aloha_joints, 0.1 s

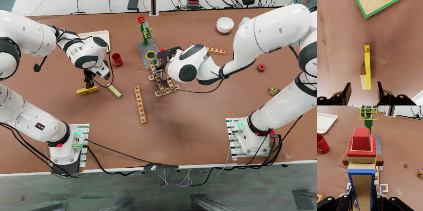R joints 29 4 31 -137 -80 151 111, 338 -44 198, 65 21 -73, 31 -95 0, 32. L joints -30 2 0 -151 26 127 25, 314 432 81, -14 48 -87, -96 -27 0, 50. Camera -257 11 1030, 39 -1 -92, -5 -100 -1
[-0.517, 0.043, 0.002, -2.627, 0.455, 2.210, 0.429, 0.55, 0.514, 0.069, 0.533, -2.382, -1.397, 2.628, 1.929, 0.36]

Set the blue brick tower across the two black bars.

[-0.517, 0.043, 0.002, -2.627, 0.455, 2.210, 0.429, 0.55, 0.516, 0.067, 0.531, -2.388, -1.465, 2.616, 1.990, 0.00]
